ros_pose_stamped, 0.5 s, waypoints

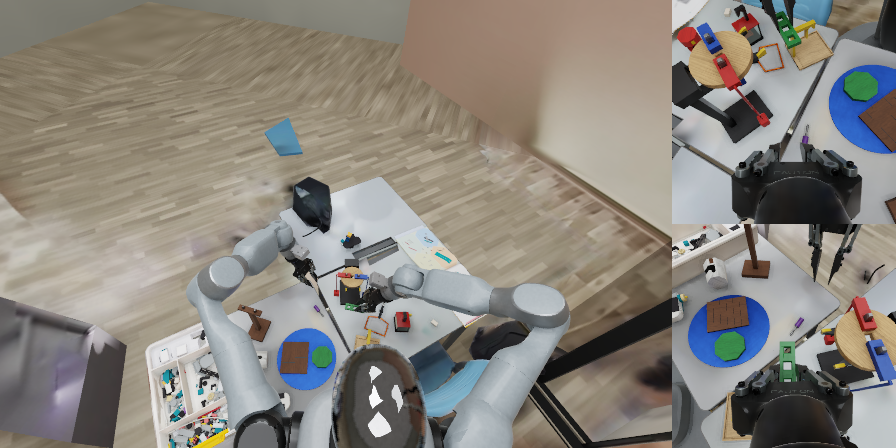R 448 -4 190, 7 49 -87, 99 -16 -1, 23. L 551 168 170, -14 -39 -91, -84 53 -10, 29. Camera -56 63 1292, 64 2 -77, 5 -100 1
right_pose: {position: {x: 0.4477, y: -0.0040, z: 0.1898}, orientation: {x: -0.738, y: -0.624, z: -0.194, w: 0.171}}
right_gripper: {position: 0.0232}
left_pose: {position: {x: 0.5510, y: 0.1684, z: 0.1696}, orientation: {x: 0.463, y: -0.861, z: 0.140, w: 0.157}}
left_gripper: {position: 0.0287}

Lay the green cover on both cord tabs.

right_pose: {position: {x: 0.4899, y: -0.0035, z: 0.2503}, orientation: {x: -0.688, y: -0.673, z: -0.188, w: 0.197}}
right_gripper: {position: 0.0000}
left_pose: {position: {x: 0.5517, y: 0.1680, z: 0.1675}, orientation: {x: 0.462, y: -0.861, z: 0.143, w: 0.157}}
left_gripper: {position: 0.0283}
